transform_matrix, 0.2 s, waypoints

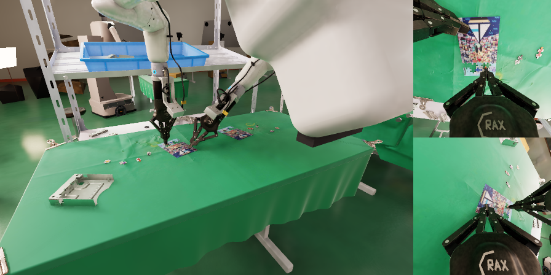R 341 90 15, 2 71 -71, 72 48 50, 0. L 433 161 16, 0 0 -100, -22 98 0, 0. Camera -345 385 381, 81 -43 -40, -47 -88 0
right matrix: -0.692 0.722 0.025 0.341 0.523 0.477 0.707 0.090 0.498 0.502 -0.707 0.015; gripper: 0.000
left matrix: -0.975 -0.222 0.004 0.433 -0.222 0.975 0.004 0.161 -0.005 0.003 -1.000 0.016; gripper: 0.000

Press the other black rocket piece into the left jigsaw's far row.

left matrix: -0.975 -0.224 0.003 0.441 -0.224 0.975 0.002 0.163 -0.004 0.002 -1.000 0.030
